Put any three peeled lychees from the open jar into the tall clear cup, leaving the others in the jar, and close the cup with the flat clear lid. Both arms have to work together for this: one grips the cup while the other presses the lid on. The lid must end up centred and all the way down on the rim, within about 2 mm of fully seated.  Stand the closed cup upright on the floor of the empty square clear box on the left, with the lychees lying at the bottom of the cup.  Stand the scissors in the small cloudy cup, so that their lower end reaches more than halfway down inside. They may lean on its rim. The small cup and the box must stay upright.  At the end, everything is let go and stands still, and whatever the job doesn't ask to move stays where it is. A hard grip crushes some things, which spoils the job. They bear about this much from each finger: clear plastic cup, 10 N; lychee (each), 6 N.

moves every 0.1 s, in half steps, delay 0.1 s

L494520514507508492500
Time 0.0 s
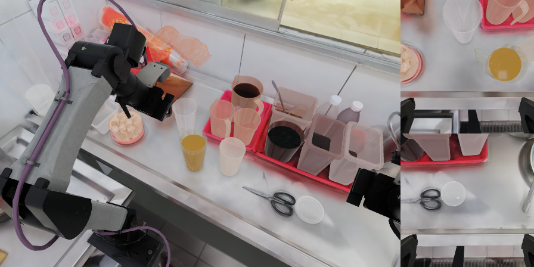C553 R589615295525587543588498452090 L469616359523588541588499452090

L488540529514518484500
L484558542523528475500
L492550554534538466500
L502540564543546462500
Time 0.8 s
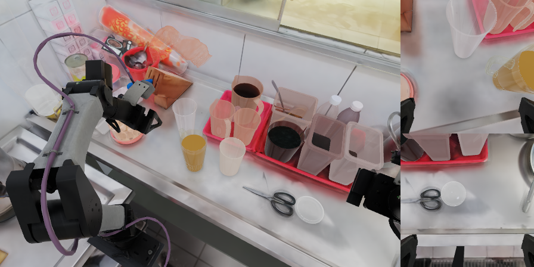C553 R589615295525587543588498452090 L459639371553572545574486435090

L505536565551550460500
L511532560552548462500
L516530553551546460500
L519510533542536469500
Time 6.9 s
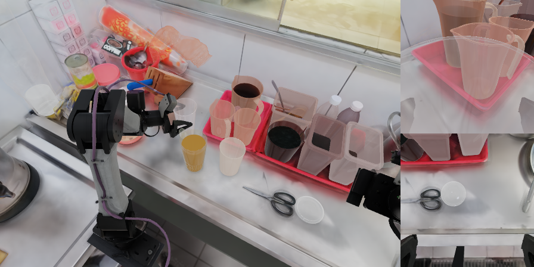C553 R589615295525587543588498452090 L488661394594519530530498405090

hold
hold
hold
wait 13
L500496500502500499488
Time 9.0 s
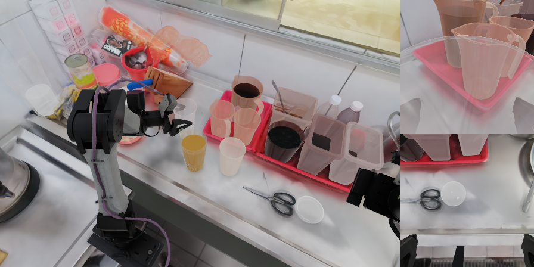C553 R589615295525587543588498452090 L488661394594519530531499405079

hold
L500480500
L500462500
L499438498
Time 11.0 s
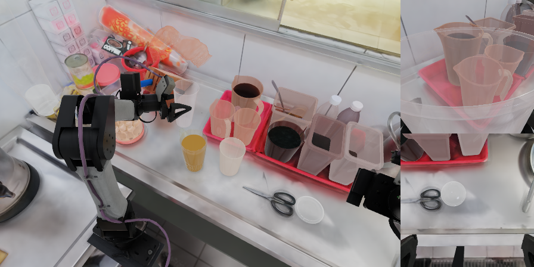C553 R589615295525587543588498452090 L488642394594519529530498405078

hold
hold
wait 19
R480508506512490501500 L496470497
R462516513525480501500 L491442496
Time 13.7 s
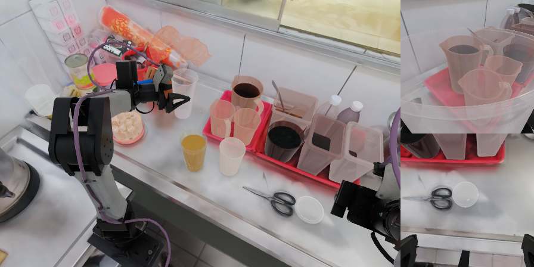C553 R582621294519582554592504461090 L487631395594518529530500405078

R455500535539472498500 L500424448495496498500
R456498532538472499500 L504432446493496499500
R454494533538472499500 L517448433493492499500
R452490534539470498500 L526470424490490498500
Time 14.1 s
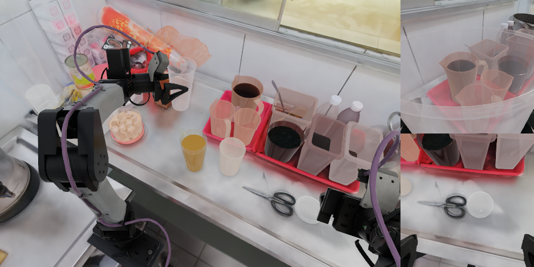C553 R575624297512572568596510473090 L486616389594516531531503405078

R451494532538470499500 L535488419490488498500
R449492529539470498500 L536494423493486499500
R450490530539470498500 L536496430497482499500
R449490529539470498500 L535500432497480499500
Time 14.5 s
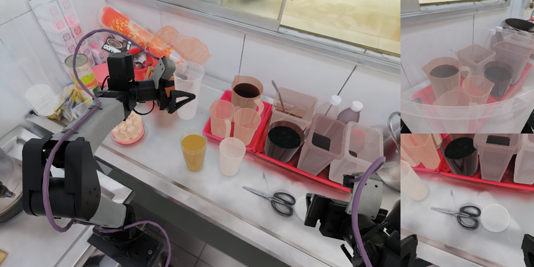C553 R569627299505563577598513484090 L492614376594516531531500405078

R449490529539470498500 L535502432497480499500
R449490527539470498500 L534502435496478497500
R449488527539470498500 L532504440496478497500
R448486525540472499500 L534510444492478493500
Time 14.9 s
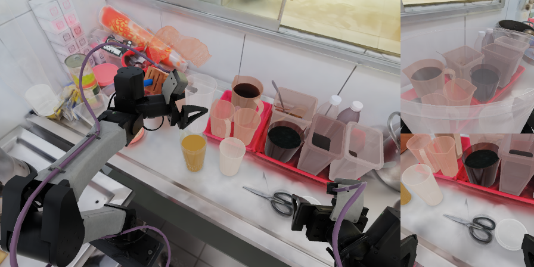C553 R562630302495551586599513498090 L501613362593516533534499406078

R448486525540472499500 L534514448488478490500
R450484521538472500500 L533520456484480490500
R450486521540472499500 L535522459479480486500
R448484520543472500500 L540522464475482482500
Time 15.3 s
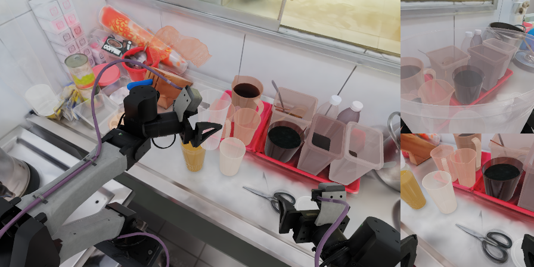C553 R555633304484538591599512512090 L509615350593515534535493407078

R448482518540472499500 L537522467474482480500
R448478518540472499500 L539520471472482476500
R453474518542474498500 L536514474473482474500
R452478516539474498500 L533510476473484474500
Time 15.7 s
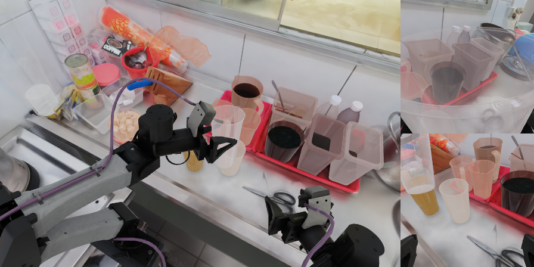C553 R548636307473525593596511525090 L518621341594514532534477409078

R467472510533482499500 L518504495480484479500
R472468508530484498500 L512500501484484481500
R474472507528486497500 L511500499486484482500
R471480506524484499500 L512506494487488484500
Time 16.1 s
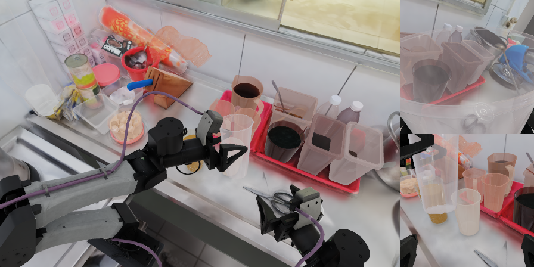C553 R544636308465513593594506534090 L524623337594510532533464413078

R475484504521486501500 L510508493488490486500
R481482503518488500500 L504504500491488487500
R480480501518490500500 L502500499494488488500
R480482501515490499500 L502502499494490489500
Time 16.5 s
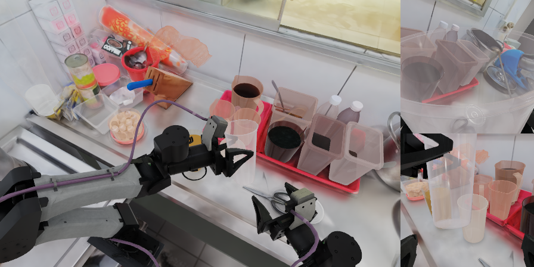C553 R541637309461507592592504539090 L527624334595508532532457415078

R481486499515490499500 L502504499493490490500
R484488499513492500500 L502506499493490490500
R486490498512492501500 L498506501494492492500
R487488498509494500500 L494504505497492495500
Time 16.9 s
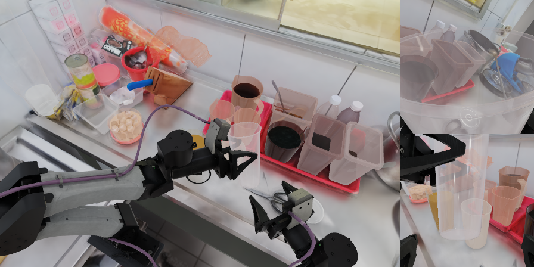C553 R539637310458503591591502542090 L530625332595506532530453417078

R492486497507496501500 L490502507500490496500
R492488497506496499500 L490502507500492496500
R494490497504496500500 L489502506500492496500
R494490497504496500500 L489504506501492497500
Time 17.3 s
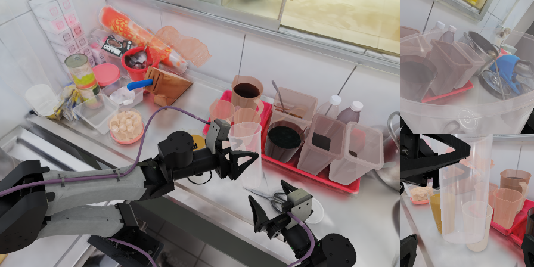C553 R539636310457502590590501543090 L529624332595505532531452418078

R494494497 L491504505499494498500
R495496498 L495496503
R496498497 L496492502
L497492499
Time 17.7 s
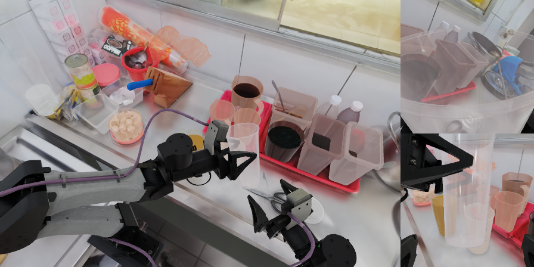C553 R538635310456500590590500544090 L529626333594505535533452419078

L499496498
hold
hold
hold
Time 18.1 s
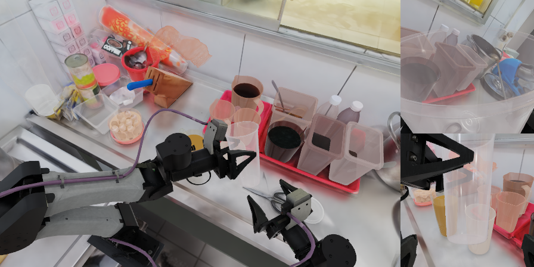C553 R538635310455500590590500544090 L528625333593503535532452419078

hold
hold
hold
R501504502
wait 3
R489498522
R475498542
R469494561
R480478569508508498500
R492454567519512497500
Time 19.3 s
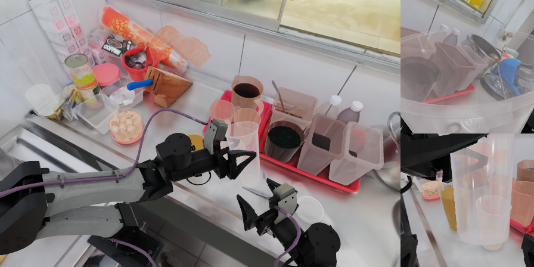C553 R531641314451507587587507549090 L528625333593503535532452419078

R499444555523512497500
R502446546521512498500
R501450540519510497500
R499456537515508499500
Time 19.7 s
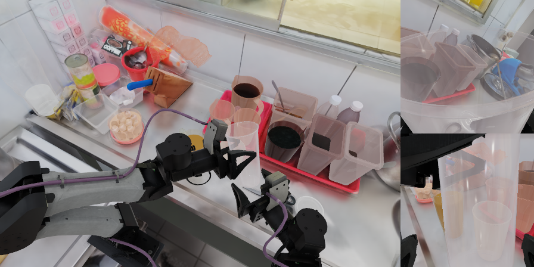C553 R529640321453506588588505547090 L528625333593503535532452419078

R500462534513506500500
R499466532513506500500
R498466530512504498500
R495466530512504498500
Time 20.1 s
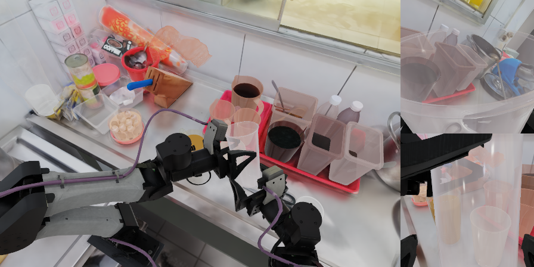C553 R528640324454505589589504546090 L528625333593503535532452419078

R499464528513504500500
R500466522512504498500
R503468519511504499500
R503466514512504498500
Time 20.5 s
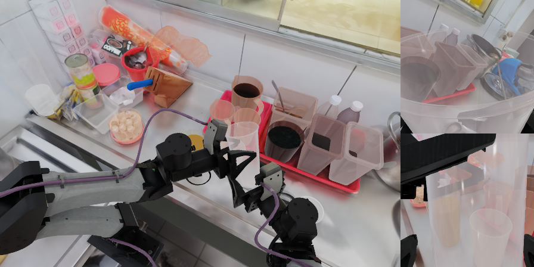C553 R528639326454505589589504545090 L528625333593504535533452419078

R502468512511502499500
R502470512511502499500
R502470512511502499500
R501474511509502500500
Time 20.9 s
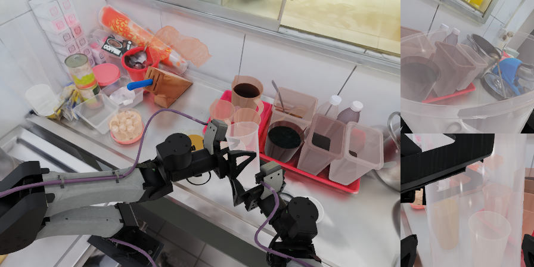C553 R528637327455503589589503545090 L528625333593504535533452419078

R501484506506502499500
R502494504
R501500502
R500502500500500500476
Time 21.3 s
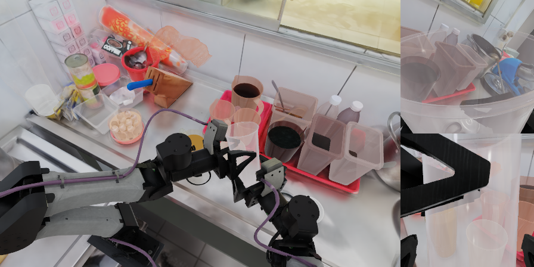C553 R528635328456501590590502544090 L528625333593504535533452419078

R500502500500500500476
R500500500500500500487
hold
hold
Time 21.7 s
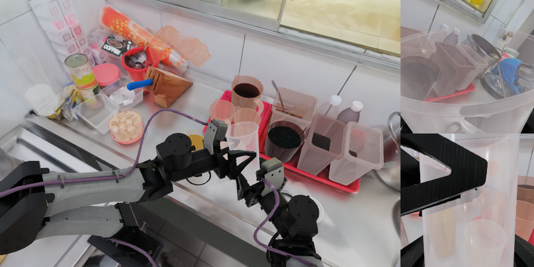C553 R528635328456501590590502544068 L528625333593504535533452419078

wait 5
L500500500500500500512
L500500500500500500512
L500500500500500500507
hold
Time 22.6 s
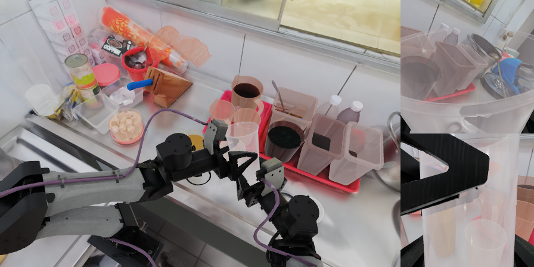C553 R528635328456501590590502544068 L528625333593504535533452419089

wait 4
L472500494
L443502487
L418500477
L412494474
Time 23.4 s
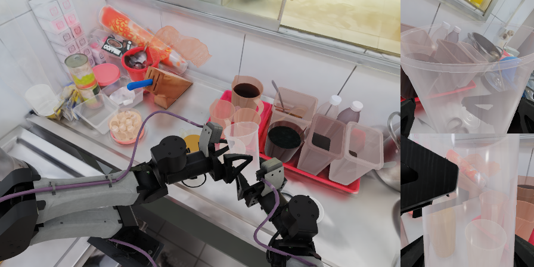C553 R528635328456501590590502544068 L523625332593503536533452419089

L416502469
L444516475496502509500
L444528493482496518500
L438534510473488525500
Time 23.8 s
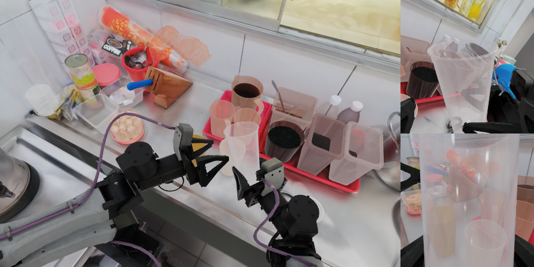C553 R528635328456501590590502544068 L510621328593498538532453418089

L440522515473486521500
L444500518472484519500
L451502523465484520500
R505502502509496486500 L444502531460478523460
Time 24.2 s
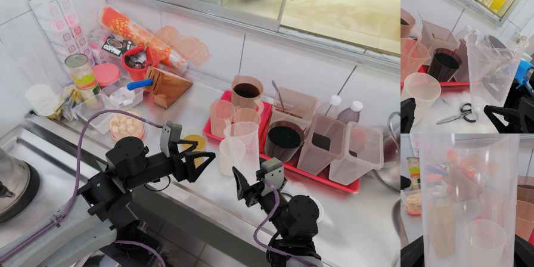C553 R528635328456501590590502544068 L501624332588512547546447429089

R511504503517494473500 L442504535458476524460
R514504506524492460500 L442508532457478525460
R517504507530490453500 L442512532457478525478
R514498506535488450500 L440512531458478524486
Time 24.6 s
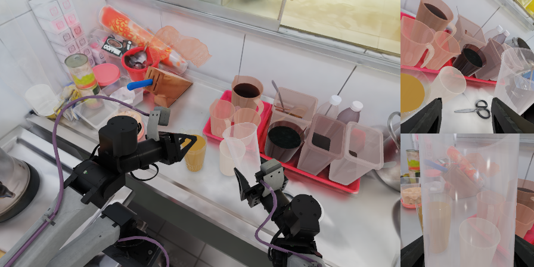C553 R530637329455501589589489545068 L491623341576532557563441449037

R513496504536486448500 L439510530460478523500
R511498503536486448500 L437510531462478522500
R511498503536484448500 L436510533462478522500
R511502503534486448500 L433512537464478521500
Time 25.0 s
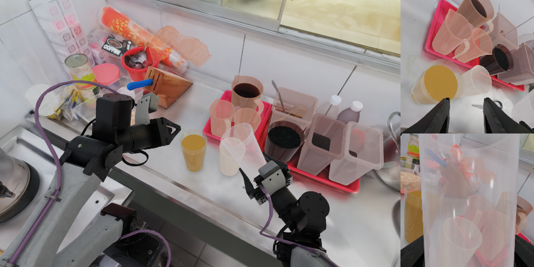C553 R533637330451500587581462545068 L480625349561552559576440474029

R512504501532486449500 L432514538465478523500
R505504497525488462500 L450508521475488517500
R506506499524488463500 L450508521477488516500
R507510501524488463500 L442512528478484518500
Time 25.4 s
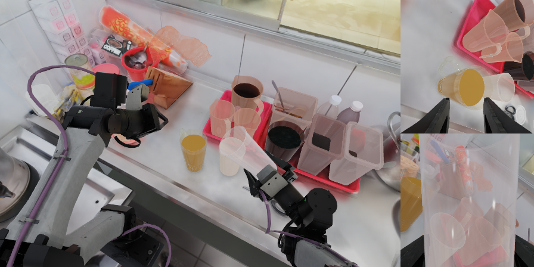C553 R535637331446498584566438542068 L470629357548570553584446497029

R508510503519492467500 L443504530481484516500
R510512502519492467500 L440508536481484516500
R509512500519492467500 L438516537480484517500
R512516501517492468500 L434514541480484517500
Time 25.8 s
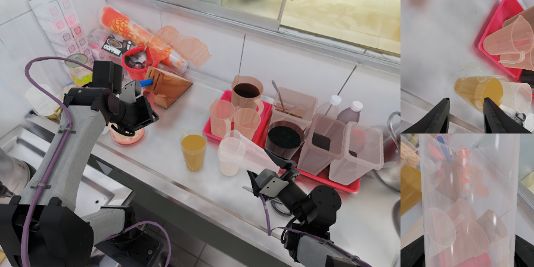C553 R536636332443498582555425537068 L463632363538579549587451510029

R507516501510494477500 L433520544480484517500
R504516498504494487500 L431524545481486516500
R501518497497496495500 L431526545481486516500
R504518498 L447518532487490514500
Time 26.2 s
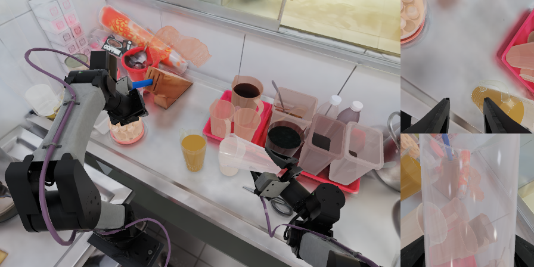C553 R537636332441498581545416531068 L453637371528586542588460524029

R504518498494498501500 L448518534489490513500
R504518500494500501500 L444518536489490513500
R503516501 L433524548486488512500
R502512499 L445520538488490511500
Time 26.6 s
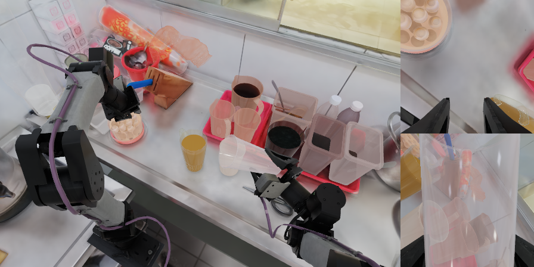C553 R537637332440499580544416532068 L445642378520591537589467533029

R502508499 L446522535488490511500
R500504500 L444522536488490511500
L432526547486488512500
L443522534488490511500
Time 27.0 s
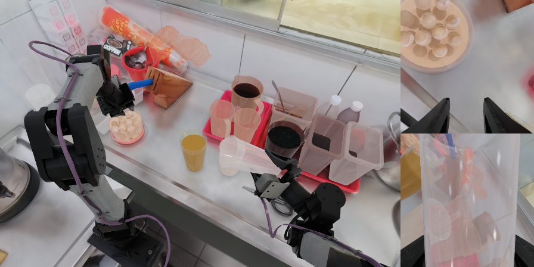C553 R538638332441500580544417533068 L437647385514594532588473540029

L448530529485492510500
L450534530485492510500
L445540538485490510500
L453538527487490509500
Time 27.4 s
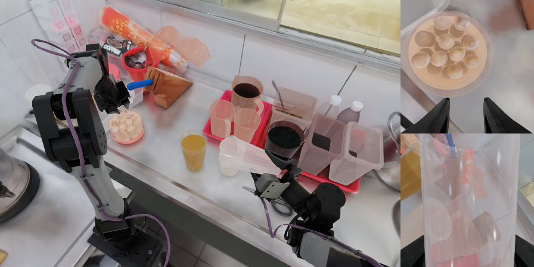C553 R538638332441500580544417533068 L430653392508596526587480546029

L464536517490492507500
L474530516496494505500
L478528518497496504500
L480530517
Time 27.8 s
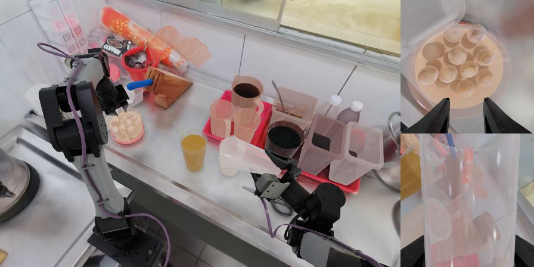C553 R538638332441500580544417533068 L426660395505598522586485548029

L481526512
L482520509499494503500
L483518507
L486522503496494502500
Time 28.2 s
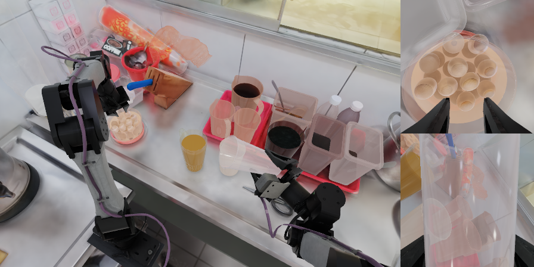C553 R538638332441500580544417533068 L425663398504597523586485549029

L487528500494496501500
L487530498493496499500
L488524495493496499500
L489518492493496499500
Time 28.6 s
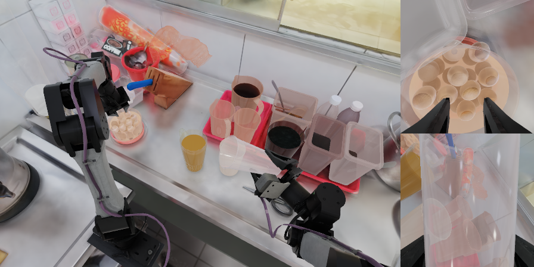C553 R538638332441500580544417533068 L424666400503597523586485549029

L491514491493496499500
L490512489493496499500
L490512489493496499500
L490510489493496499500
L491508491496496500500
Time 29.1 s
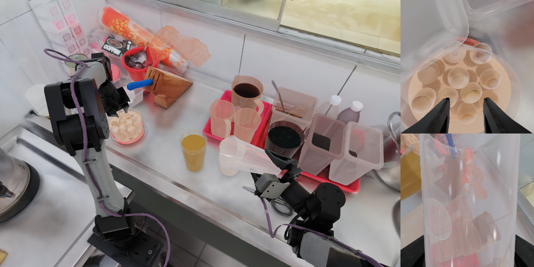C553 R538638332441500580544417533068 L424667399503598522585486550029

L495504491
L499500494
L502500495
L503500496
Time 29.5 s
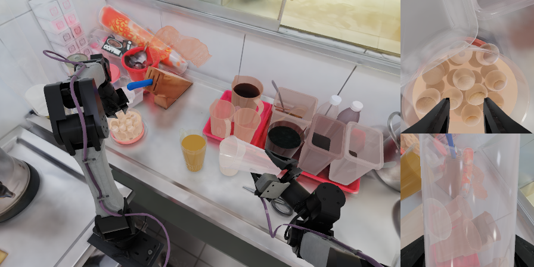C553 R538638332441500580544417533068 L423668399503598521585487551029

hold
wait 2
L503506496505492506500
L502512495511482512500
L500514500513482511500
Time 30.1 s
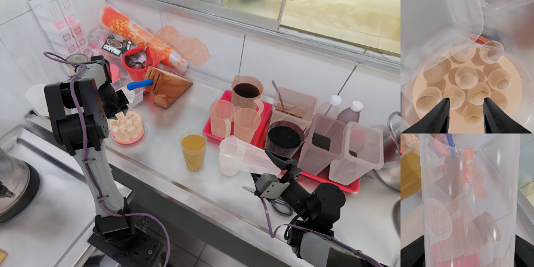C553 R538638332441501580544417533068 L423672396501598517583489555029

L499496519519486510500
L494486537522492509500
L495488534520496508500
L498494530516500505500
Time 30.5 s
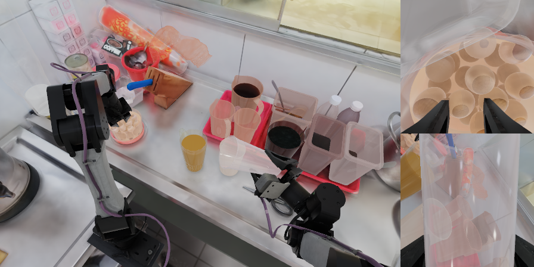C553 R538638332441501580544417533068 L422676395497598519580491559029

L500498530513500504500
L500502527511502503500
L501508524508502503500
L503512519505502502500
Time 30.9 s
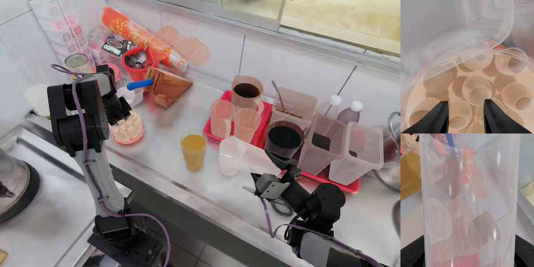C553 R538638332441501580544417533068 L422676398496597523580489559029

L504518516
L503522514
L503522514
L504522512
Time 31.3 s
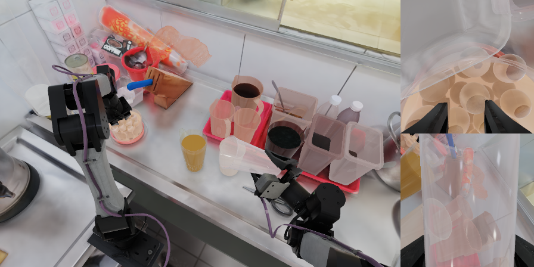C553 R538638332441501580544417533068 L422677399495597525580489559029

L504518507
L503516505
L505514504
L504514503
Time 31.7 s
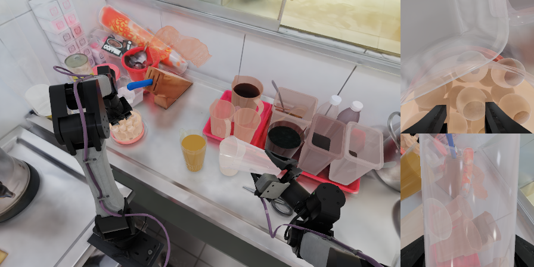C553 R538638332441501580544417533068 L422678400495597526580488559029

L503512501
L500506500
L500498504
L501492506
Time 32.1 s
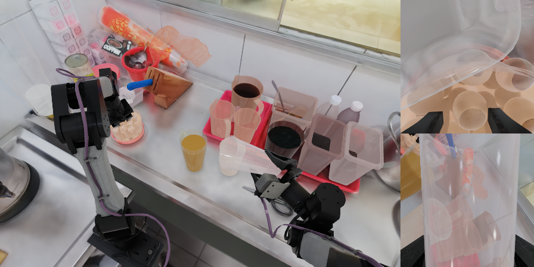C553 R538638332441501580544417533068 L422680399495597524580489559029

L501492506
L501492506
L501492506
L501494506
L500494504
L498494505
L500494504
L499494503
L499494503
L499494503
L499494503
L499494503
L499494503
L499496503
L499496503
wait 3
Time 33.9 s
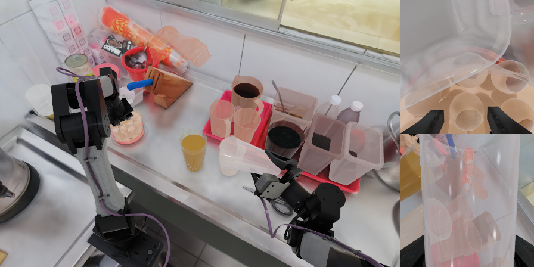C553 R538638332441501580544417533068 L422680400495597525580489559029

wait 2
L499500498500500500491
L499500498500500500491
L499500498500500500495
hold
